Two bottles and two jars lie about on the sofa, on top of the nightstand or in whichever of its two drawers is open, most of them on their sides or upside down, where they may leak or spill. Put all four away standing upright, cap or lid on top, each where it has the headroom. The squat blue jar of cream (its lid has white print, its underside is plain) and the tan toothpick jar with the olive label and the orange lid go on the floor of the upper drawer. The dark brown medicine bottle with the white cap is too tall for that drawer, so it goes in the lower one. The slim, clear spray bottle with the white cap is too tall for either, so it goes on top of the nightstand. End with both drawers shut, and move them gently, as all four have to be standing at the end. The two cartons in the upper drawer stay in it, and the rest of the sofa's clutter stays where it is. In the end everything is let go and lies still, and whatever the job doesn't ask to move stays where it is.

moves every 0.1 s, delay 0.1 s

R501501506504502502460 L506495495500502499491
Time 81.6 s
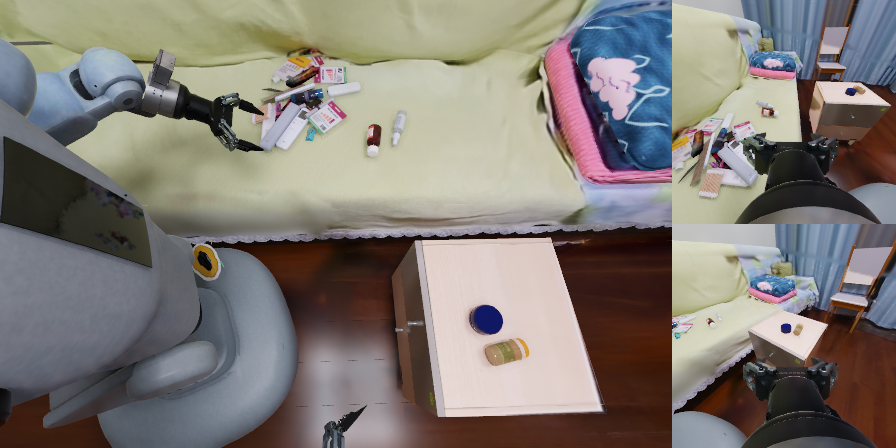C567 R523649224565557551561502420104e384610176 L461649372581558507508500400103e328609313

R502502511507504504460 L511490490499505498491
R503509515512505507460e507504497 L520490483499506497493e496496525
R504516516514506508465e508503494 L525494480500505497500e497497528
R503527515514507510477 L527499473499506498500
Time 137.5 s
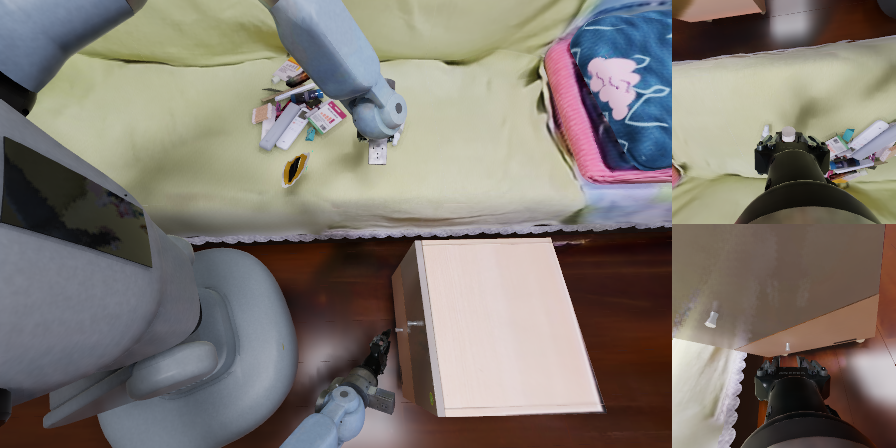C567 R540749267547567557501564423040e458634180 L528680394508587548400506506030e464547376

R495502502 L501484500496498498490
R495502502 L500488500497498499490
R495501502 L500490500497498499490
R494501502 L501491500497499499490
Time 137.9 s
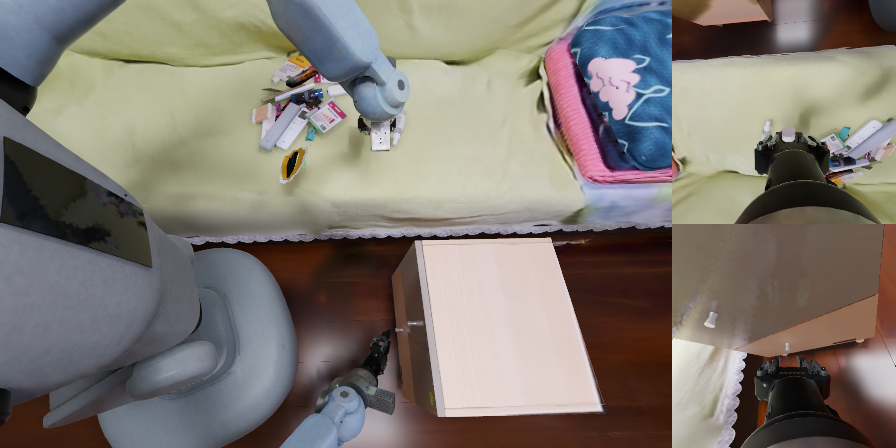C567 R541749267547567557501564423040e458634180 L528675394508589544400508503030e461543378

R494502502 L500492501
R495502502 L500493500498499499490
R495502501 L500493500498499499490
R494502501 L500493501498499499490e498489498
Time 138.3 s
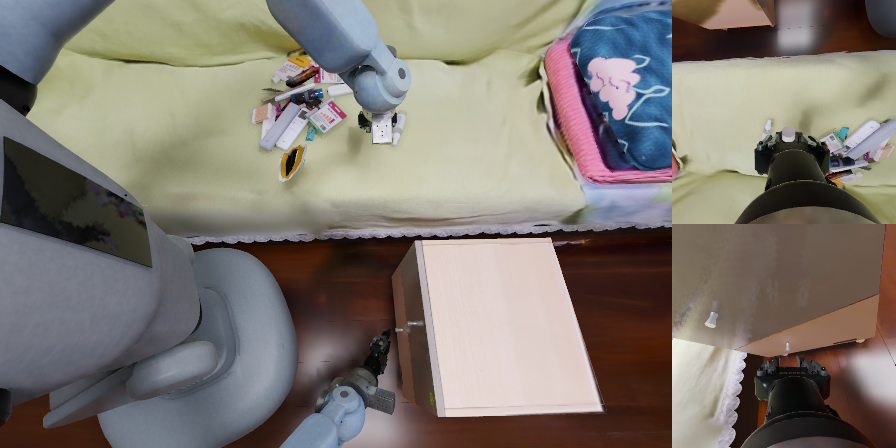C567 R541749267547567557501564423040e458634180 L528673394509590542400509502030e459541379

R494502501 L500496500e500491497
R495502502 L500497503
R495502502
R494502501
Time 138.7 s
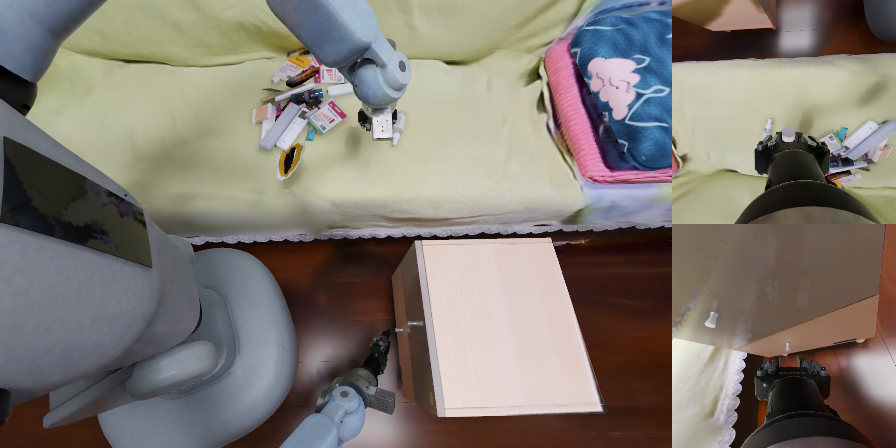C567 R541749267547567557501564423040e458634181 L528672394509591541400509501030e458539380

R494502501
R495502502
R494502502
R494502501
R494502501
R495502502
R495502502
R494502501
R494502501
R501505504 L500492497496498499490
R508508507 L500483493491496498490
R513511510 L501478485486493496490
R513514511 L501478478483492495490
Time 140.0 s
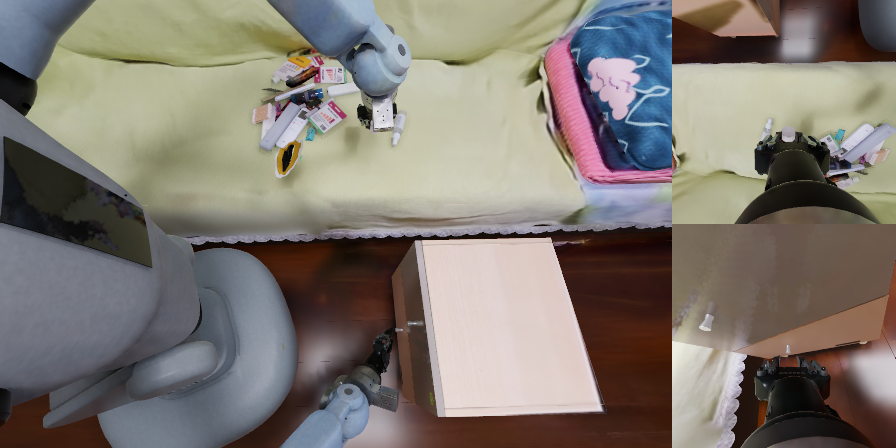C567 R545751269547567558502565424040e460635184 L528667391510595531401512494030e453537383

R508514509 L499483470483492495490
R505512507 L499487465483492494490
R501509503 L499492461484493495490
R498507503 L498495462485493495490
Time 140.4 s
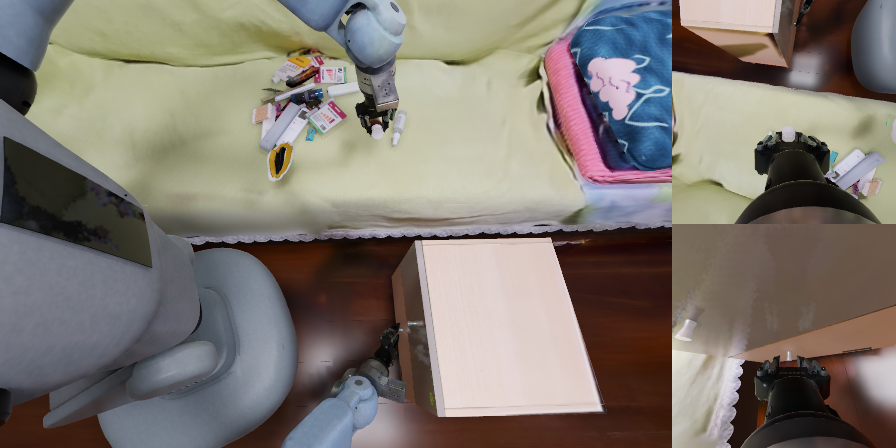C567 R549755272547567558501565424040e464637191 L527662379514599509403516480030e444536390

R496505502500499501460 L499497461486494495490
R495503502500499501460 L496501461487495496490
R495502501500499500472 L496502461488495497490
R495502501500499500489 L496503460488495497490
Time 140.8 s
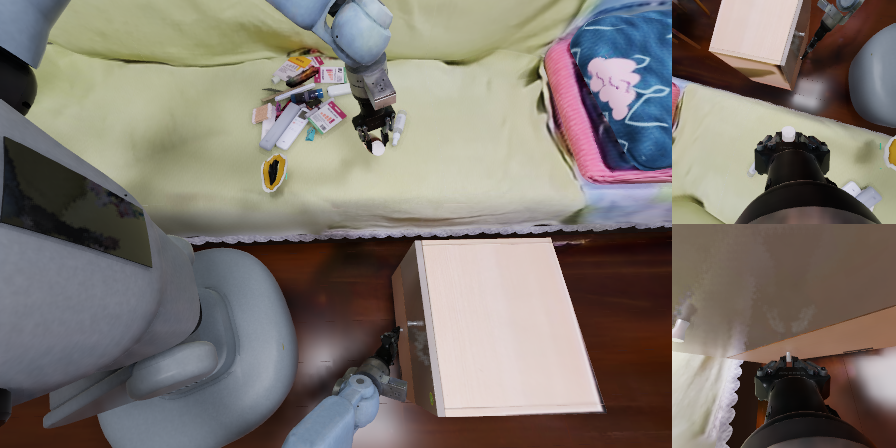C567 R549755272546567558501565424013e464638192 L527661364521597493407518469030e438540394

R496502501500499500489 L497504461488495496490
R496502501499499500488 L496505461488495496490
R491502501 L495506461488495497490
R487502501 L496507461488495497490
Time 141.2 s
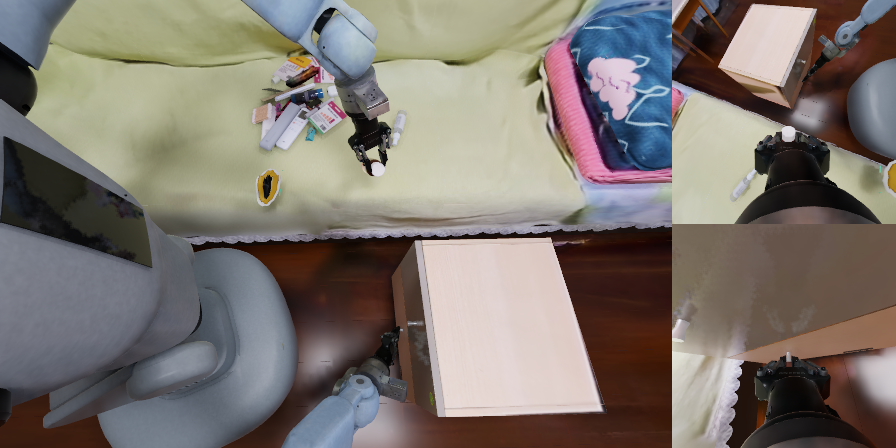C567 R549755272547567557501564423013e463638191 L526662349528594479411517459030e434546398

R475501501 L496508461488495496490
R467501501 L495508461488495496490
R460501501 L495508461487495497490
R458501501 L496508461487495496490
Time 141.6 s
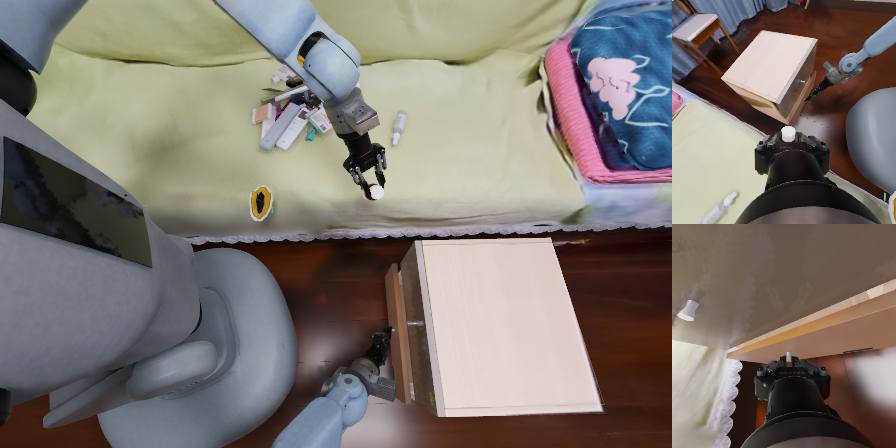C567 R540755272547568557501564423013e458637188 L526665334536587466415515449030e431553400

R456501501 L496509462487494496490
R456501501 L494510461487494496490
R456501501 L495511462486494496490e491534502
R456501501 L494511462486494496490e490537501
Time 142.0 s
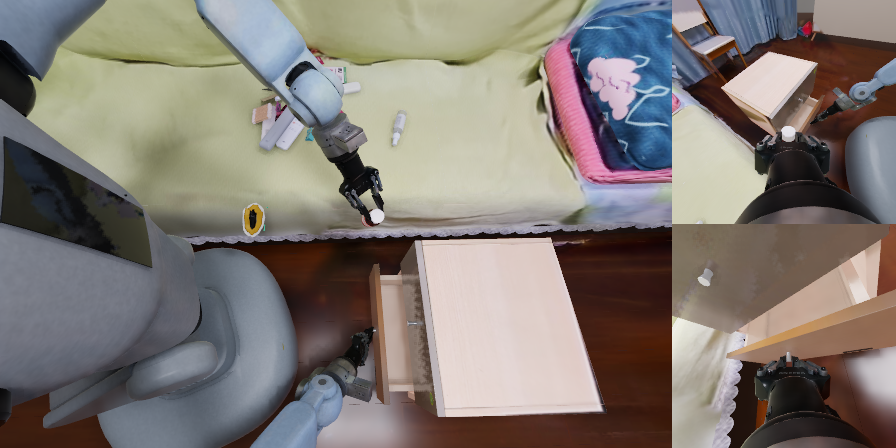C567 R525755272547567557501564423013e450637182 L525668320546577455421511440030e429563400

R456501500 L495511464484492495490
R456501500 L495511463483492495490
R456501500 L494512471487493497490
R455501500 L495510475491495498490
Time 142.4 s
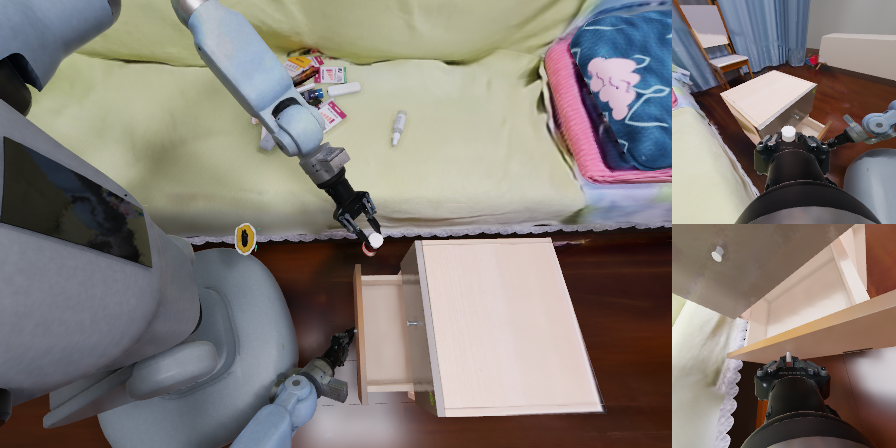C567 R511755272547567557501564423013e443635179 L524672308556563446429504430030e426575400

R457501500 L498505480494498498490
R462501501 L498504485496499499490
R470501501 L500502491e498511498
R474501501 L500501494e498508499
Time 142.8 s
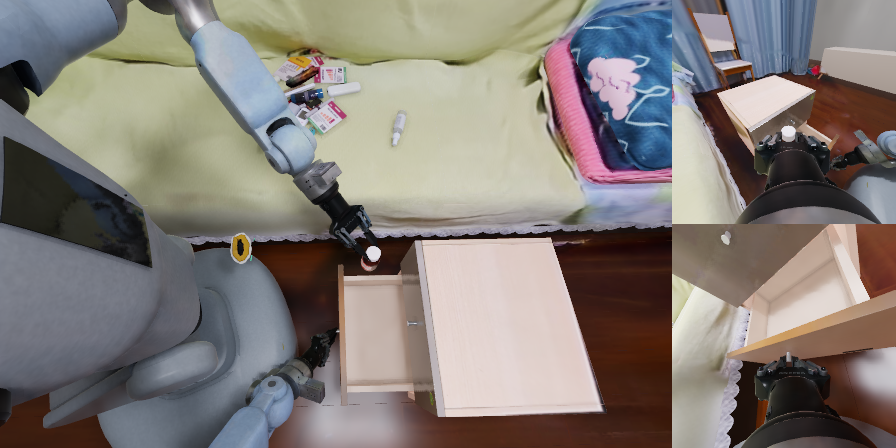C567 R499755271547567557501564423013e438634176 L524674302559558444431502428030e426580399

R477501501 L500501496498500500490
R479501501 L500501497
R481501501 L500501497
R483501501 L500500497
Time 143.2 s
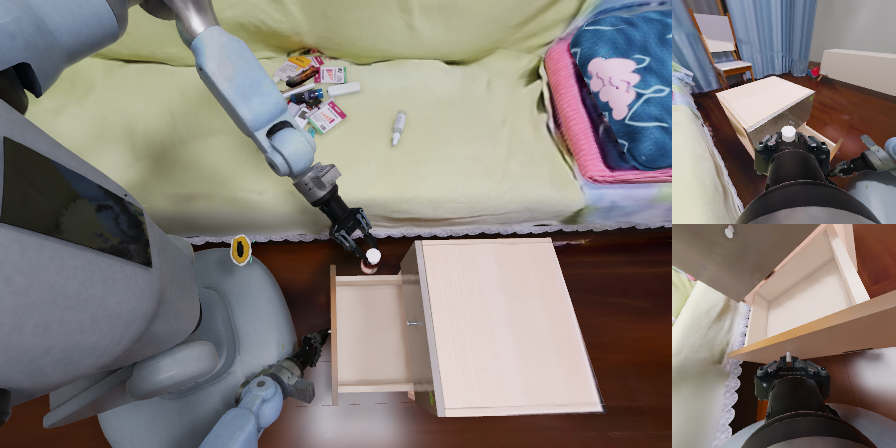C567 R493755271547567557501564423013e435634176 L524674301559558444431501428030e426582399

R485501501e500498497 L500500497
R486501501e501498497 L500500497
R486501501 L500499497
R486501501 L500499498
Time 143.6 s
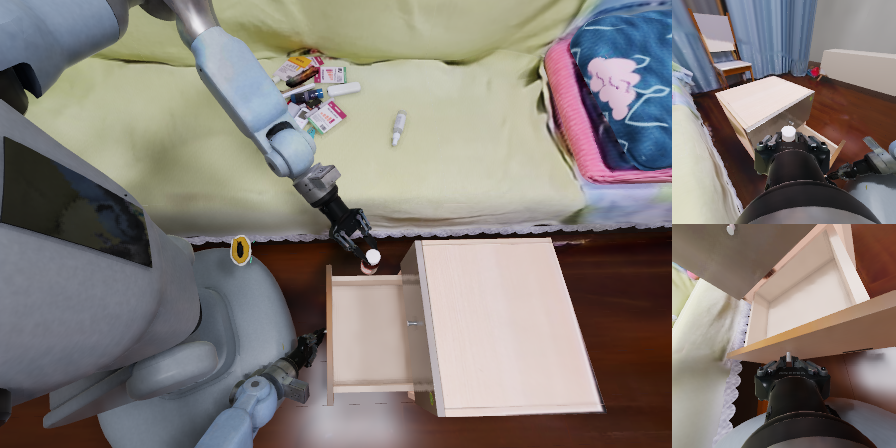C567 R491755271547567557501564423013e435633175 L524674301559558444431500428030e426582399

R486501501
R489501501500499501528
R491501501500499501528
R492501501500499501524
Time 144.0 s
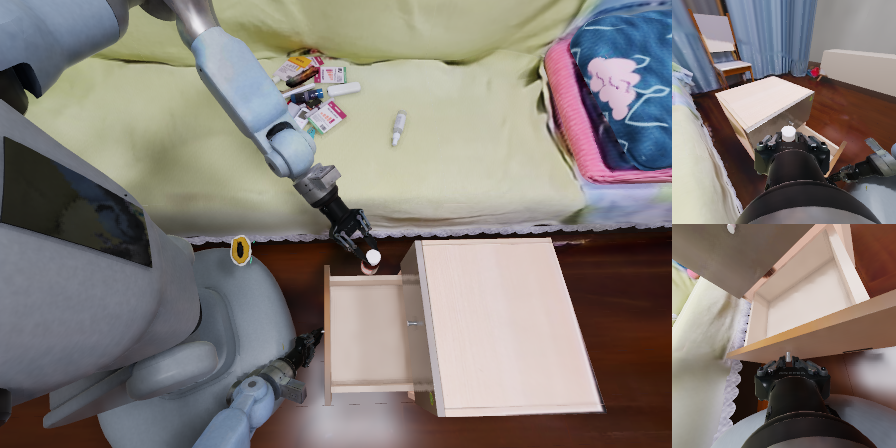C567 R489755271547568557501564423033e434633175 L524674301559557444431500428030e426582399

R493500501501499501508
R493500502
R494501501
R494501501
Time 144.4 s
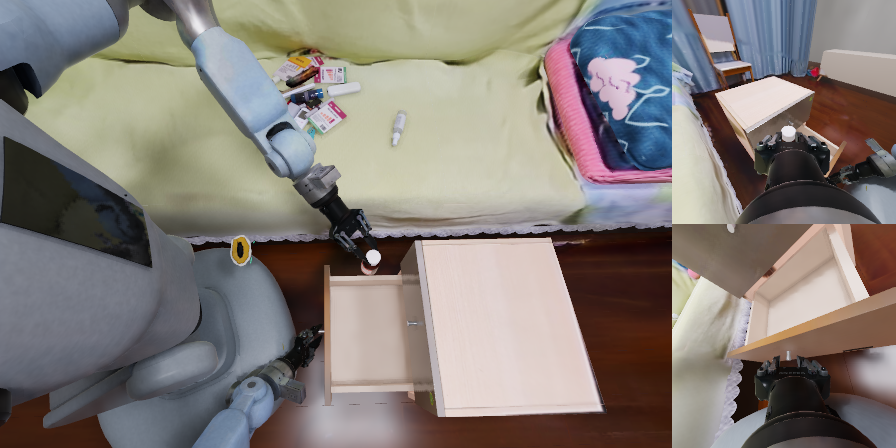C567 R489755271547567558501565424040e434633175 L524674301559557443431500428030e426582398

R494501501
R495501501
R495501501
R494501501
R494500501
R495500501
R495500501
R495500501
R494500501
R495501501
R496501501
R498500501
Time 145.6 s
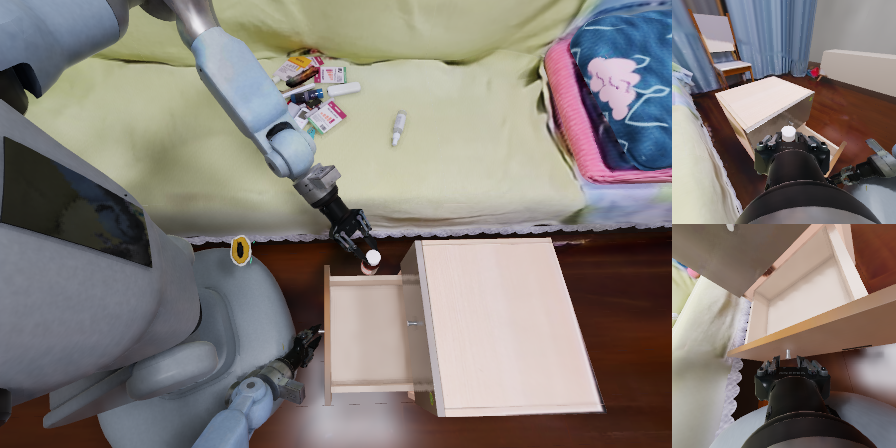C567 R488755271546567558501565424040e434632174 L524674301559557443431500428030e427582398

R498500501
R498501501
R498500501
R498500501
R497500501
R498500501
R498500501
R498501501
R498501501
R493490498 L502501495
R489479495 L504502490
R487472489496497499460 L504512488
R488470485492495497460 L505522489
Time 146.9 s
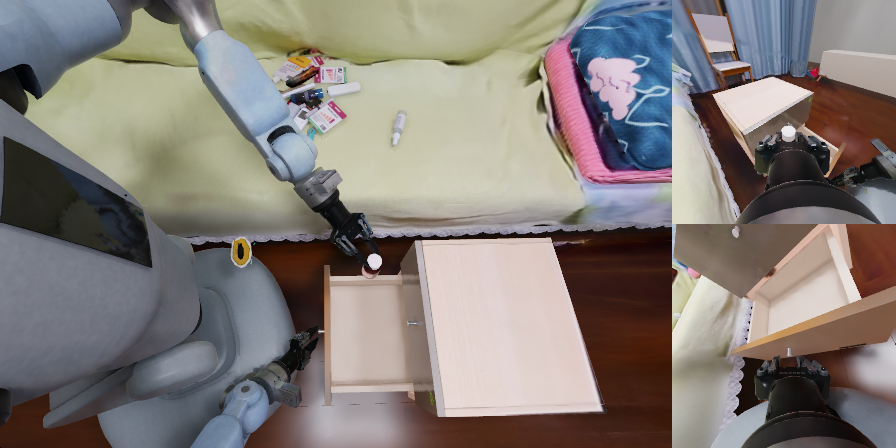C567 R485750267545570556502562421029e434629169 L525675297559557443431500428030e429584397

R492474489493496497472 L503522492500499500490
R495483487493496498492 L503526492e505521490
R501490480491496498500 L503530490e506525487
R504496479490497498500 L504534488
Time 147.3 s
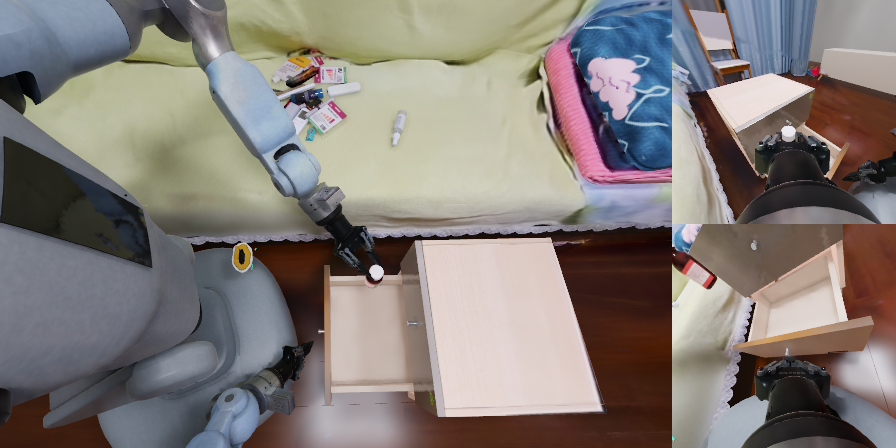C567 R485743259545575549509551414000e435623161 L526685292560557443431500428030e433591392

R504499486491497498500 L505534489
R502500492494498499500 L505535490
R504500493496499499500 L504536490
R502500496497499499500 L503536491e503527481
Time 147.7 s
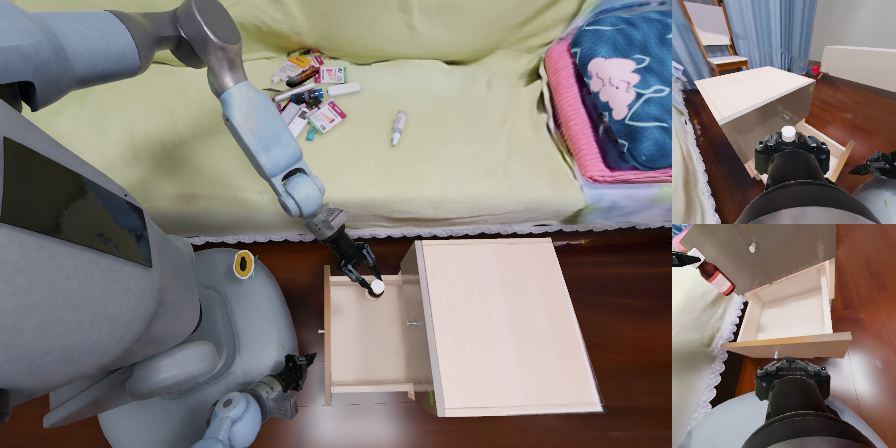C567 R486743254546578542511542410000e438620159 L528698287560557443431500427030e437601386

R501500498 L503536491e501528481
L504536492
L504535491
L504536492
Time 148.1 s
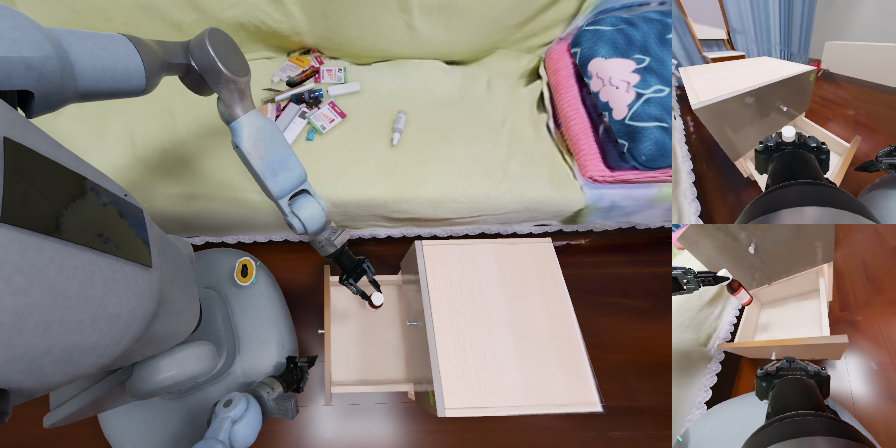C567 R487743253546579541512540409000e438620159 L530711282560557443431500427030e439611377

L503537492
L502537493e499525475
L502537494e497525473
L503537495
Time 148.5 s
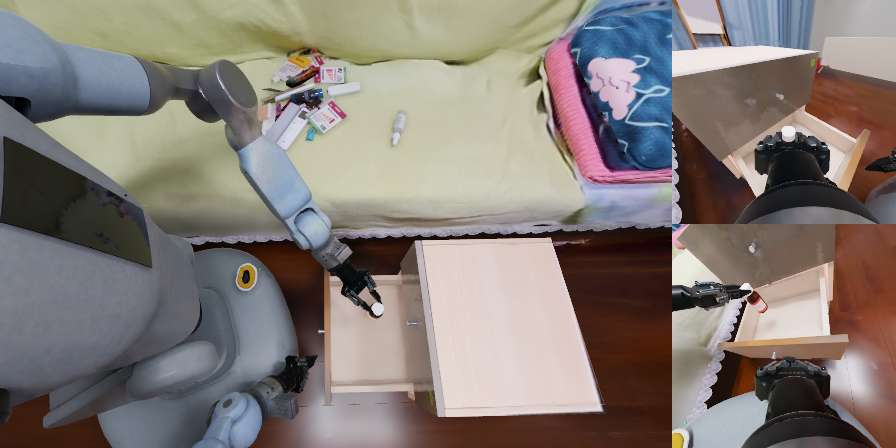C567 R487743253546579541512540409000e438620159 L531725278560557443431500428030e440619367

L504537495
L503532499
L501527502
L501524504e495515479
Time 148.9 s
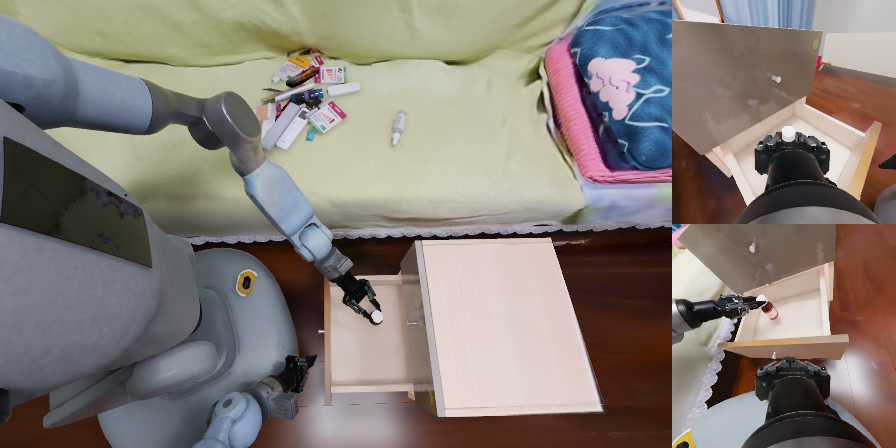C567 R487743253546579541512540409000e438620159 L532737276560557443431500427030e441626357

L500524503e494515478
L500519504
L500514504
L501508503
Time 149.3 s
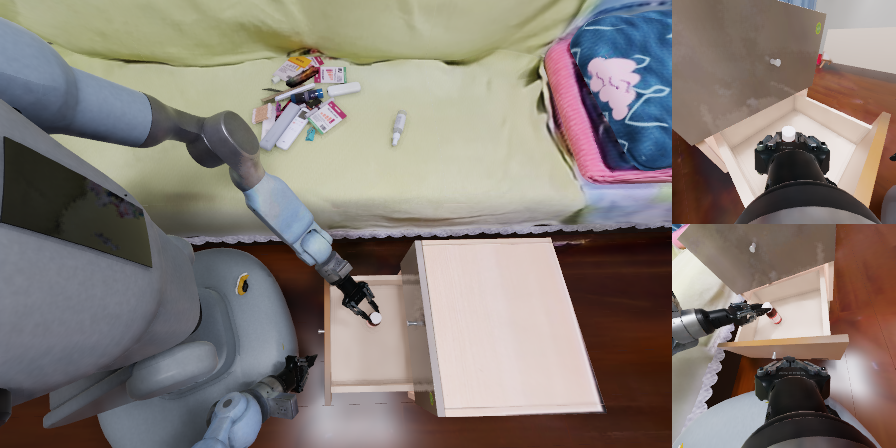C567 R487743253546579541512540409000e438620159 L532744276560557444431500427030e439630351

L501504502
L500502501499500499540
L500501501499500499540
L499502502500500500538
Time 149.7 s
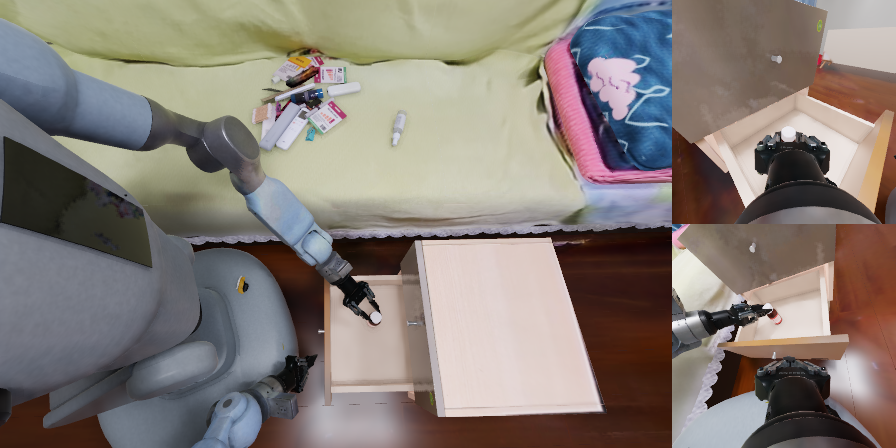C567 R487743253546579541512540409000e438620159 L532745276560556443431500427052e440631349

L500501501501500500519
L500500501501500500505
hold
L500501502
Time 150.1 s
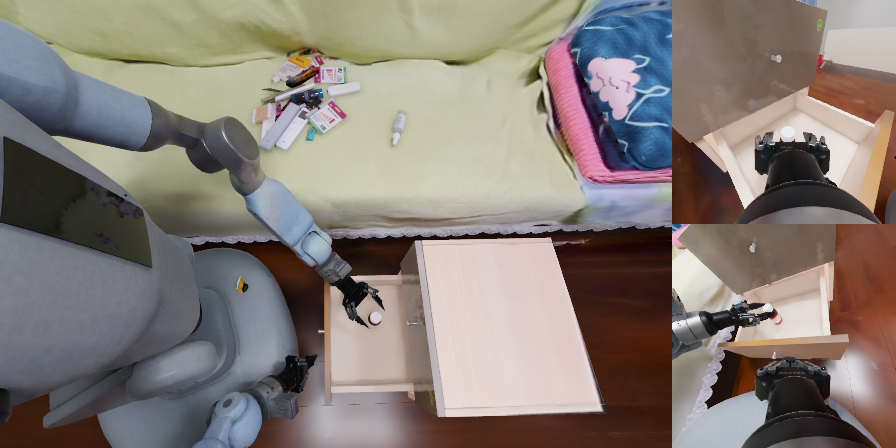C567 R487743253546579541512540409000e438620159 L532744275560556443432500427071e439631349

L500502504
L497493507
L494483508
L491473511
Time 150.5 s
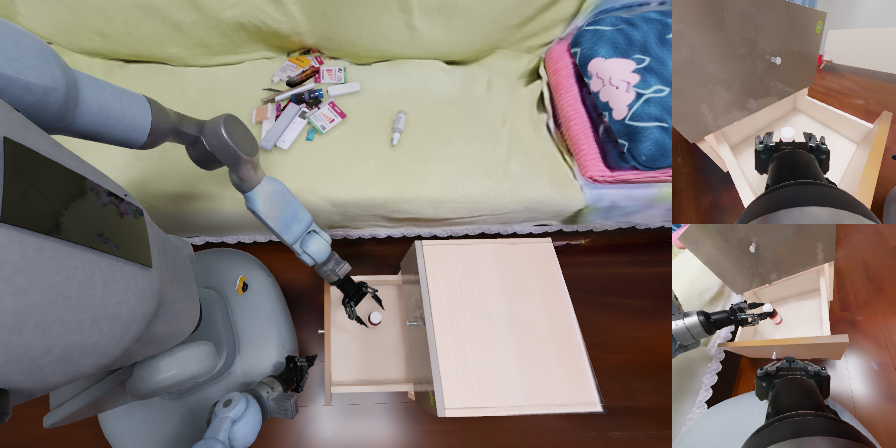C567 R487743253546579541512540409000e438620159 L531742277560557444432500427071e438629354

L489467510
L487464509e481486537
L491476504e485493522
L493475505
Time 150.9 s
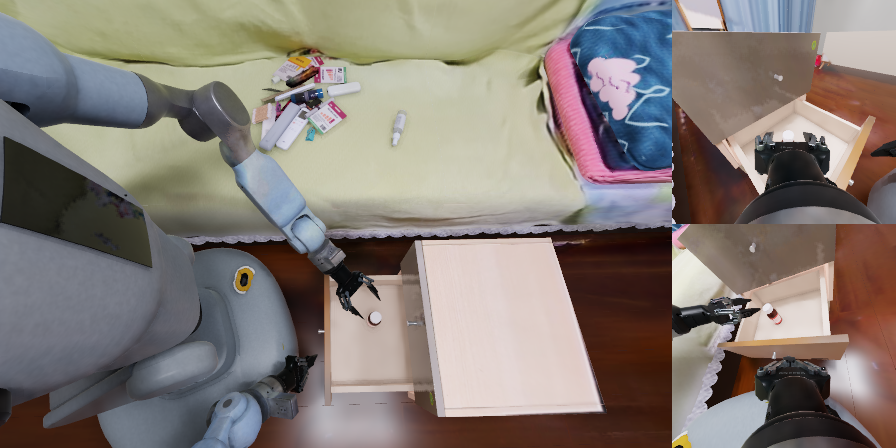C567 R487743253546579541512540409000e438620159 L527730281560557444432501427071e433624367

L489472508
L490468513
L493475507
L494478505
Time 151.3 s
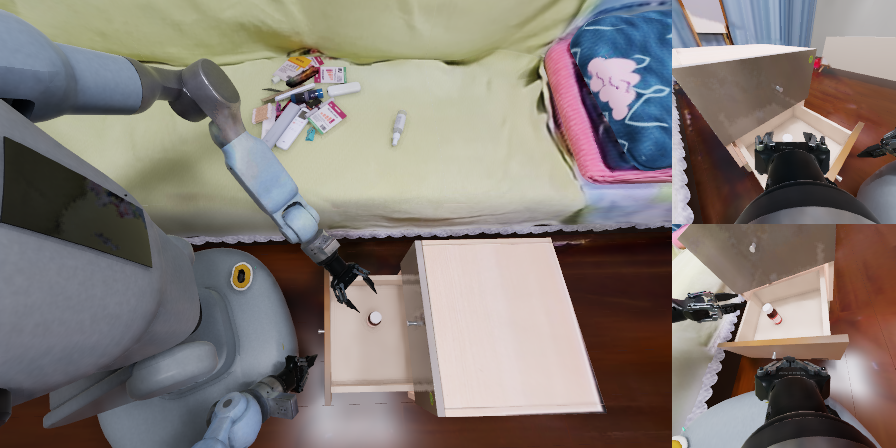C567 R487743253546579541512540409000e438620159 L523720284560557444432500427071e429619375

L494481507
L495483508e487494512
L496486505e488496509
L496489504
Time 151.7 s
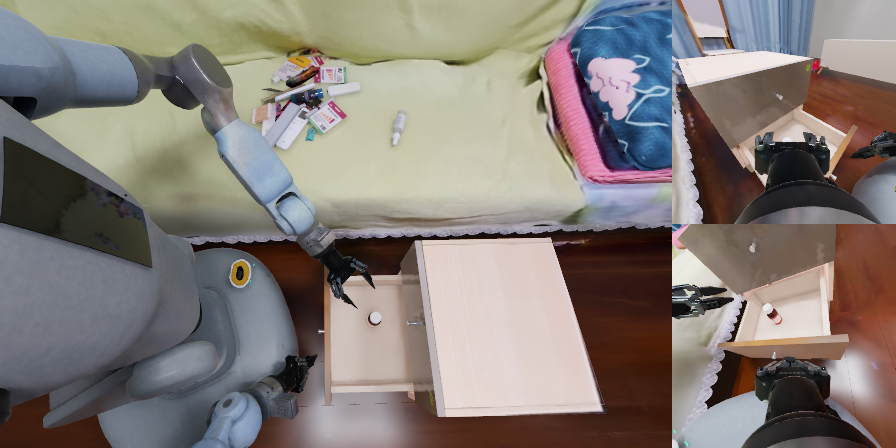C567 R487743253546579541512540409000e438620159 L521713286560556443431500427071e426616380

L496493504
L498494505
L499494505
L499494505
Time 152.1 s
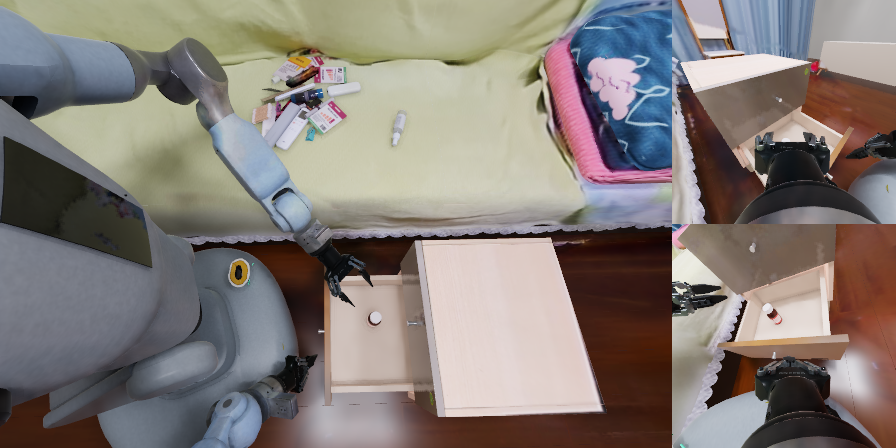C567 R487743253546579541512540409000e438620159 L520711286560556443431500427071e424615382

L498495505
L499495505
L500497504
L501499504
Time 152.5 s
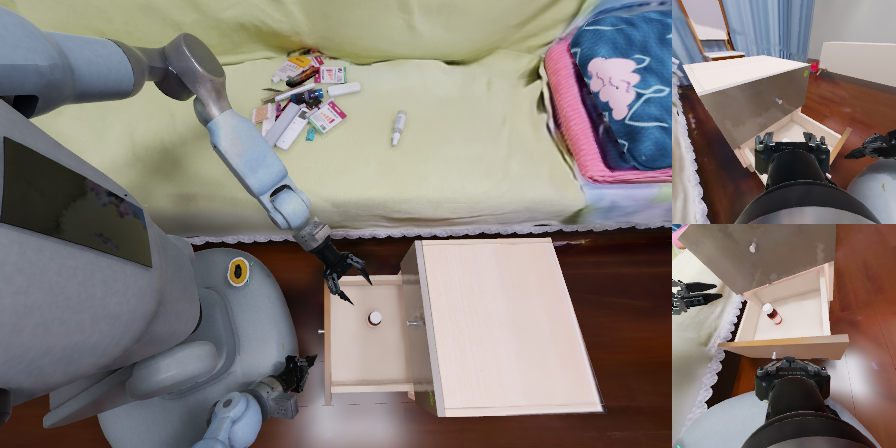C567 R487743253546579541512540409000e438620159 L519709287560556443431500428071e423614383

L500501504
L500501504
L500501503
L500501503
L500501502
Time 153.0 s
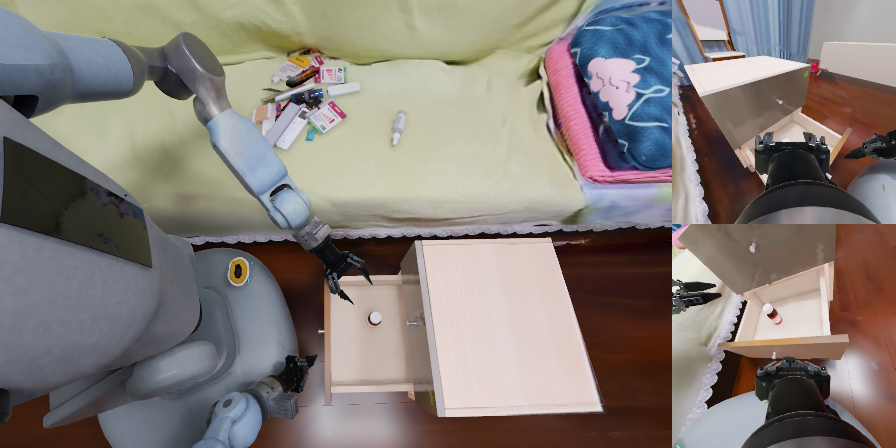C567 R487743253546579541512540409000e438620159 L519709287560556443431500427071e423613383

L500501502
L500501502
L500500502
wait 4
R505500500 L500487503503503501483
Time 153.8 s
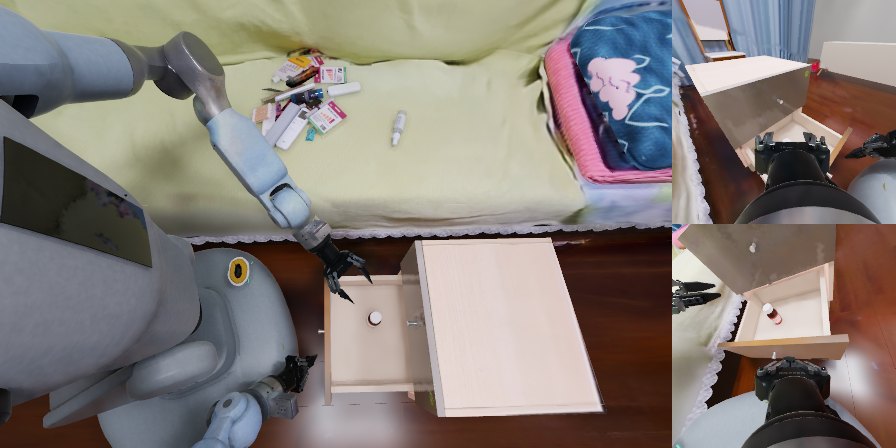C567 R487743253546579541512540409000e438620159 L519709288560556443431500427071e423612384

R510500500 L500474506506505501483
R512500499 L506464513508507500488
R511500498 L505466516509508501500
R509501498 L506467521510507501500e500475516
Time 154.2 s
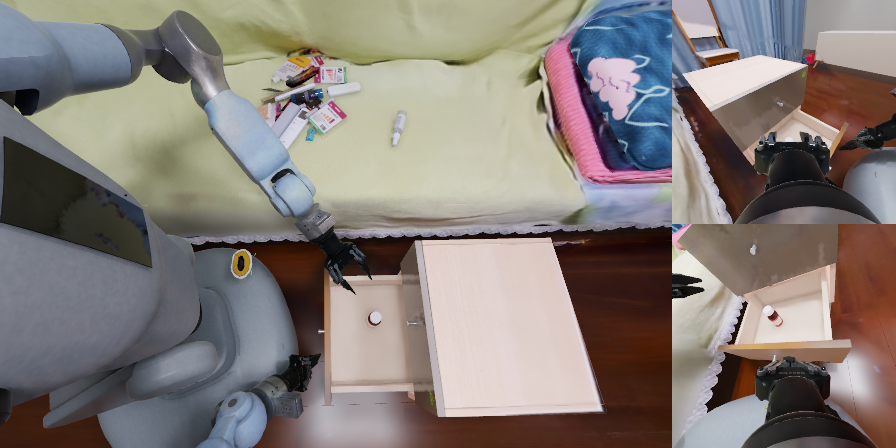C567 R490743254546579542513540409000e439621159 L520699293554565446425506434055e423605389

R507501499 L504478512506504500500e498487509
R514501499 L505482515505504500500
R522501499 L503484522508506502500
R531500498 L509480532510506501500
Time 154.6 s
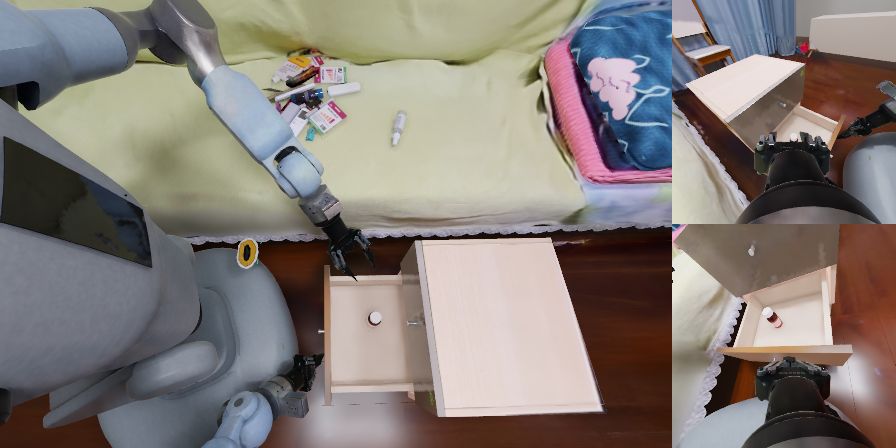C567 R493744254544579542513541410000e441621160 L521691301548572449421511440055e424597393

R538499498 L509481530510507501500
R539498498 L507485532510507502500
R538498498 L509486533510506502500
R537499498 L510488535510505502500e504483505
